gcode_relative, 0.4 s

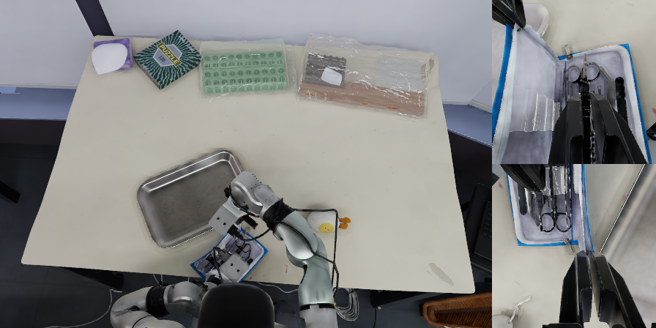R 298 29 83, -20 13 -97, 63 78 -3, 2. L 212 32 45, 70 -34 -63, -60 -76 -26, 8. Camera 20 -10 1072, 41 2 -91, 5 -100 0

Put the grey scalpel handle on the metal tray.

T1 G91 G1 X0.0 Y0.0 Z0.0 A0.0 B0.0 C0.0 S0.0
T2 G91 G1 X-6.8 Y0.7 Z14.7 A-1.2 B0.5 C-1.2 S0.0
